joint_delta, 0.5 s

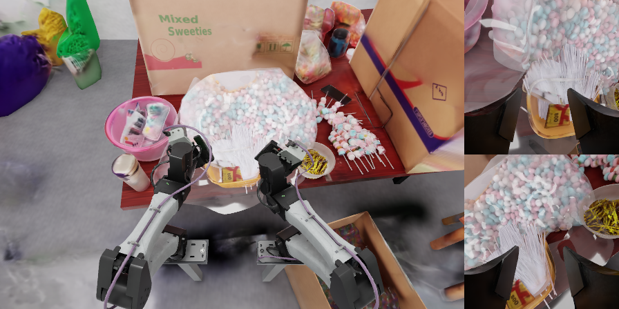R joints 29 46 26 0 46 39, 290 -147 198, 92 -30 -24, -37 -83 -41, 69. L joints -14 50 29 0 -8 -30, 308 115 189, 93 -10 -35, 7 -90 43, 70. Camera -195 -4 957, 53 1 -85, 1 -100 0

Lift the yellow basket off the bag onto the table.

done
